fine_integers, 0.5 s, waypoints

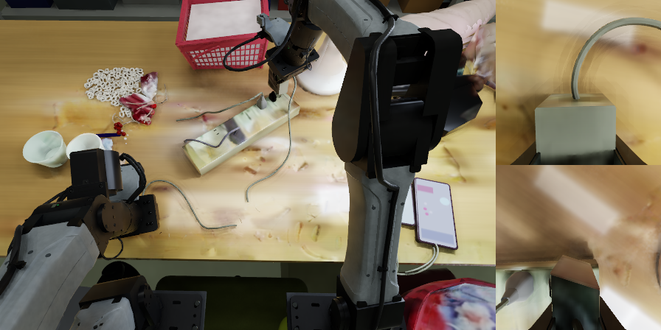R 503 -76 98, 25 18 -95, 58 -81 -1, 22. L 181 219 23, 33 7 -94, 22 -98 0, 37. Camera 19 -5 559, 47 1 -88, 1 -100 0
50256,-7567,9798,-28639,-9222,-4459,2245,18070,21877,2278,-30402,-3309,-5257,3682

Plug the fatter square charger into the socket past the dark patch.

50276,-7545,8451,-28624,-9225,-4535,0,18050,21857,2245,-30422,-3393,-5145,0
